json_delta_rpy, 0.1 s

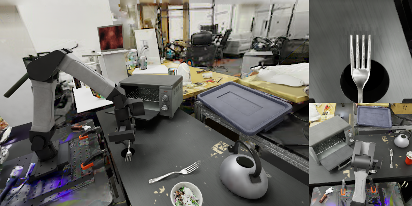R 326 -71 18, -5 -13 -99, -93 38 0, 31. Camera 208 -643 475, 39 82 -43, 88 -47 -10

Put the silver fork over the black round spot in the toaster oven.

{"arm": {"grip": 0.00}}
